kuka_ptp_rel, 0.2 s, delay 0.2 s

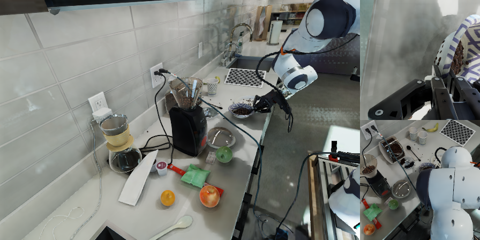R joints -35 34 -27 -119 85 123 -51, 403 -450 44, 69 17 -70, 68 20 71, 12. Camera 313 533 609, 42 -72 -55, -88 -47 -6

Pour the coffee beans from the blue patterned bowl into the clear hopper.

PTP_REL {A1 -0.04, A2 0.00, A3 0.05, A4 0.00, A5 0.00, A6 0.02, A7 -0.01}
GRIP(11.7)
